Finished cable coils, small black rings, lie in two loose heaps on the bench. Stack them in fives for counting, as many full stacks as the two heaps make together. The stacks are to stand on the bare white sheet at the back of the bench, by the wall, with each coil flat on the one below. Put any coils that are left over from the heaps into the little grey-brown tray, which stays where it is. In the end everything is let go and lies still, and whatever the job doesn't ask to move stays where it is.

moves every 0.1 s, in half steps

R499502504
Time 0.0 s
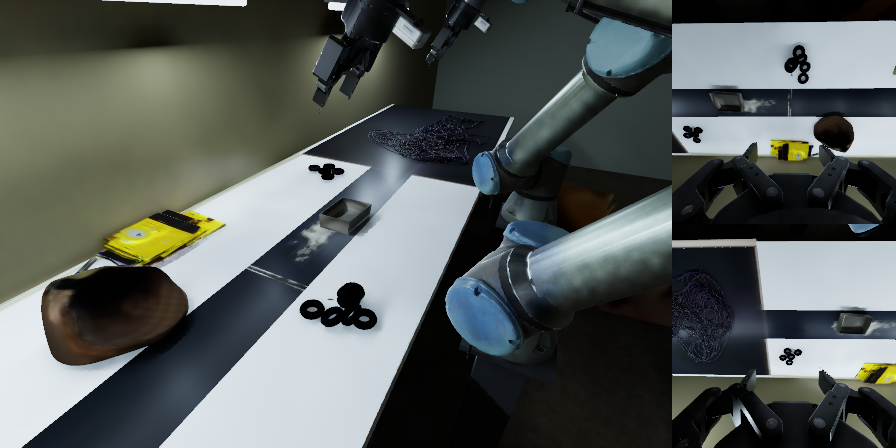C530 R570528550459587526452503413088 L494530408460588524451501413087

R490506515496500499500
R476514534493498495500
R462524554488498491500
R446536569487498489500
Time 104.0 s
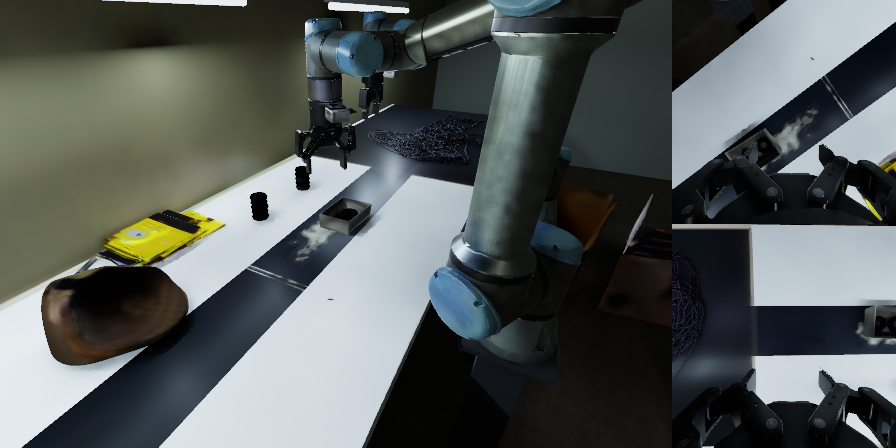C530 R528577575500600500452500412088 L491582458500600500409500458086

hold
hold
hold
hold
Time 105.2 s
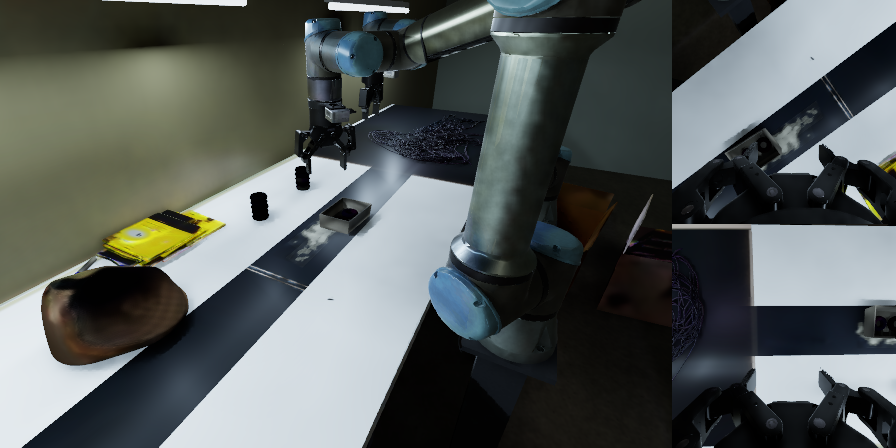C530 R528577575500600500452500412088 L491582459500600500409500458086

done
